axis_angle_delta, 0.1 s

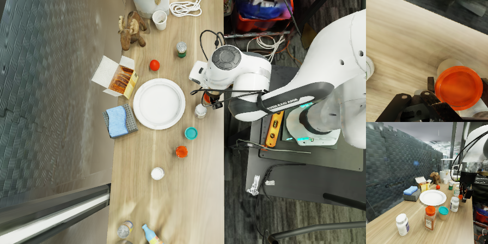R 422 -9 68, 1 1 -100, -48 88 1, 51. Camera 473 254 932, 4 -17 -99, -98 -18 -1

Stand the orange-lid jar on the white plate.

position: -0.8 -0.2 1.2; rotation: -0.69 0.72 -0.07 0.7; gripper: 1.1
